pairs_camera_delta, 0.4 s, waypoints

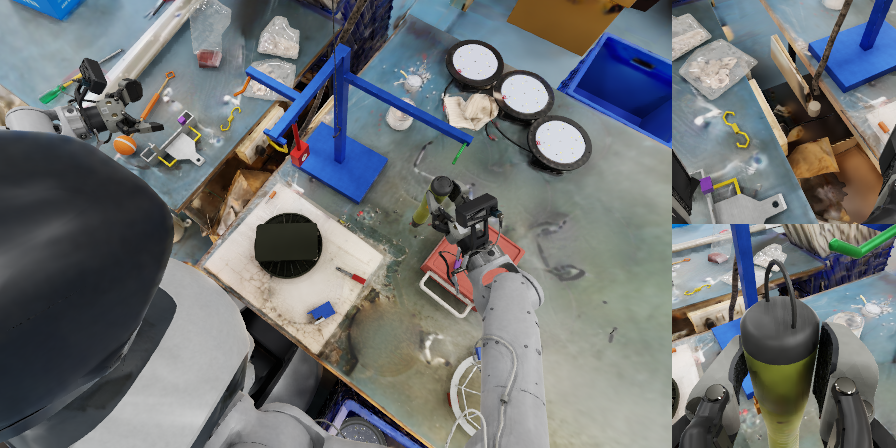R 215 -71 693, -42 -85 31, 91 -40 12, 44. L -440 -286 811, 82 -40 41, 53 80 -28, 121. Camera 992, 0 -31 -95

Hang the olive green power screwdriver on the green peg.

R: position x=-1 y=-4 z=-6 rotation rx=+0.9 ry=-0.2 rz=+0.0 grip=-44
